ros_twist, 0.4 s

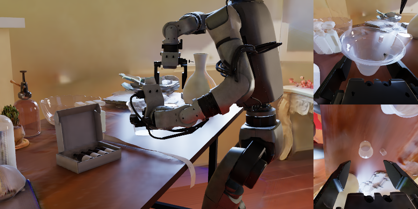R 203 53 128, 0 0 -100, 89 45 0, 71. L 199 209 53, 79 -58 -22, -59 -81 2, 69. Camera -380 1044 308, 53 -82 -21, -84 -54 1

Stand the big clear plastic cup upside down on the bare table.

right_twist: {linear: {x: 0.000, y: 0.000, z: 0.000}, angular: {x: 0.00, y: 0.00, z: 0.00}}
right_gripper: {position: 0.072}
left_twist: {linear: {x: -0.001, y: 0.001, z: 0.002}, angular: {x: -0.01, y: 0.01, z: 0.00}}
left_gripper: {position: 0.045}
